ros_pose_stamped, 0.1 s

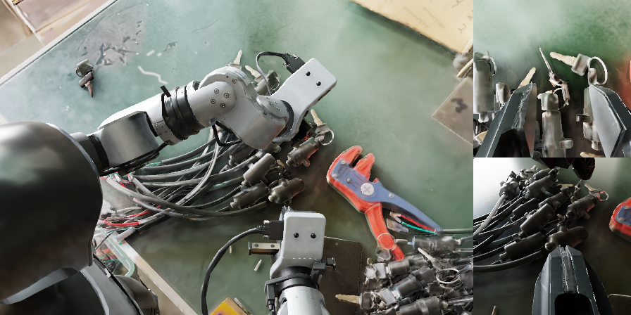R 281 -70 68, 65 67 -36, 69 -72 -9, 0. L 414 22 60, 64 4 -76, -6 -99 -10, 41. Camera 49 -199 758, 32 31 -90, 70 -72 0
right_pose: {position: {x: 0.2814, y: -0.0698, z: 0.0680}, orientation: {x: -0.774, y: -0.287, z: -0.509, w: 0.245}}
right_gripper: {position: 0.0000}
left_pose: {position: {x: 0.4137, y: 0.0216, z: 0.0603}, orientation: {x: -0.938, y: 0.047, z: -0.341, w: 0.039}}
left_gripper: {position: 0.0412}

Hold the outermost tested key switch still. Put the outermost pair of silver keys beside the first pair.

right_pose: {position: {x: 0.2815, y: -0.0697, z: 0.0682}, orientation: {x: -0.773, y: -0.288, z: -0.510, w: 0.244}}
left_pose: {position: {x: 0.4137, y: 0.0209, z: 0.0603}, orientation: {x: -0.938, y: 0.046, z: -0.341, w: 0.041}}
left_gripper: {position: 0.0394}
